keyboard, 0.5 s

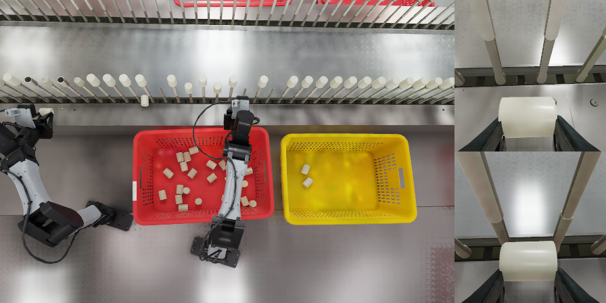R 93 983 337, -1 57 82, 100 0 1, 36. L -605 985 296, 5 54 84, 100 -5 -3, 36. Camera 1081, 6 98 17, 100 -6 0

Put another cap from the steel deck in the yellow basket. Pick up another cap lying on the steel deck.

R> d67 r19 s15 k2 e3 j1 x6 L> d73 r8 i2 e9 l1 x5
